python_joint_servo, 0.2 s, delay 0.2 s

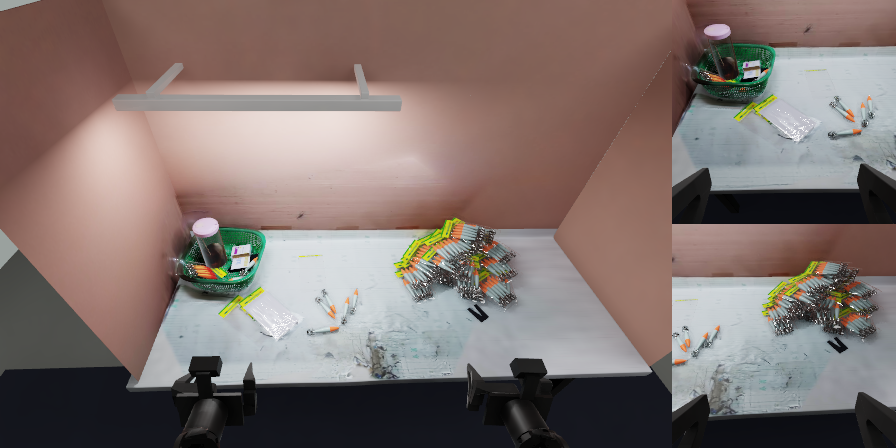R joints 31 -3 -3 125 -4 -26 0, 443 -253 371, 93 -2 -37, -1 -100 1, 89. L joints -32 3 4 -126 3 27 -1, 436 258 370, 92 4 -39, 4 -100 -2, 90. Torso joints -49. Base. Head 0 44. Camera 158 59 1000, 74 -1 -67, 1 -100 2
right.servo_j([0.546, -0.060, -0.057, 2.185, -0.069, -0.450, 0.000])
right.gripper.move(0.089)
left.servo_j([-0.560, 0.050, 0.061, -2.198, 0.056, 0.468, -0.015])
left.gripper.move(0.090)
torso.move(-0.049)
base.move(0.000, 0.000, 0.000)
head.move(0.000, 0.774)

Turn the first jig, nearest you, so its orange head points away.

left.gripper.move(0.089)
base.move(0.019, 0.006, 0.000)
